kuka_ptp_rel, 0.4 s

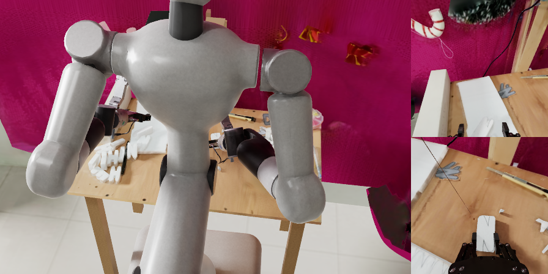R joints -31 11 -29 -106 1 26 -13, 272 -42 20, 67 28 -69, 38 -92 0, 30. L joints 56 8 -3 -128 -3 17 -7, 256 229 124, 80 -13 -59, -15 -99 0, 69. Camera -968 -189 1260, 71 11 -70, 15 -99 0

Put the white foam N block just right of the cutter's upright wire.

R: PTP_REL {A1 -0.06, A2 0.04, A3 -0.10, A4 0.10, A5 -0.15, A6 -0.13, A7 -0.07}
R: GRIP(26.2)
